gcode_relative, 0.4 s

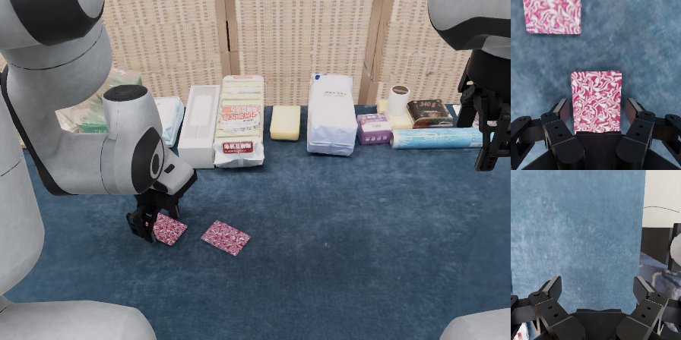R 331 -257 323, 0 -1 -100, -100 0 0, 85. L 438 254 16, 0 0 -100, -88 47 0, 67. Camera -166 14 748, 72 5 -69, 3 -100 -4

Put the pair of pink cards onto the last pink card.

T2 G91 G1 X0.0 Y0.0 Z0.1 A0.0 B0.0 C-0.2 S65.1
